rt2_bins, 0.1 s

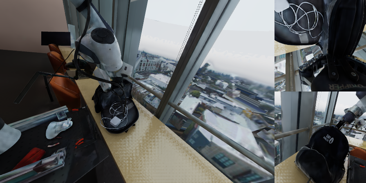R 564 12 262, 47 40 -78, -14 91 38, 9. Camera 315 -433 522, 60 63 -49, 78 -58 21

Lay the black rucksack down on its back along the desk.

0 128 128 128 128 128 127 255
